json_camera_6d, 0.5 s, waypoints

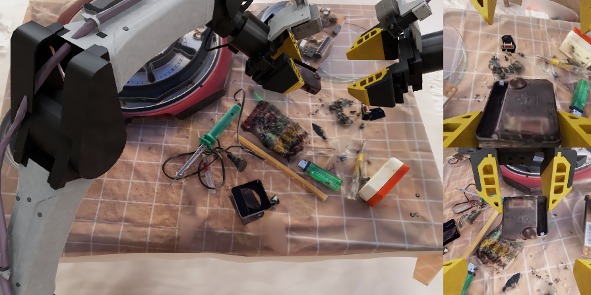R 220 -127 513, -87 13 48, 20 -79 57, 82. L 131 -134 547, 80 43 42, -10 78 -61, 56. Camera 556, -2 -43 -90
{"right": {"position": [0.220, -0.127, 0.513], "rotation": [-0.459, -0.595, -0.660, 0.202, -0.793, 0.574], "gripper": 0.082}, "left": {"position": [0.131, -0.134, 0.547], "rotation": [0.594, -0.447, -0.668, -0.097, 0.785, -0.612], "gripper": 0.056}}

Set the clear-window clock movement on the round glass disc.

{"right": {"position": [0.215, -0.133, 0.511], "rotation": [-0.436, -0.600, -0.671, 0.198, -0.791, 0.578], "gripper": 0.081}, "left": {"position": [0.137, -0.139, 0.530], "rotation": [0.560, -0.443, -0.700, -0.124, 0.791, -0.600], "gripper": 0.051}}
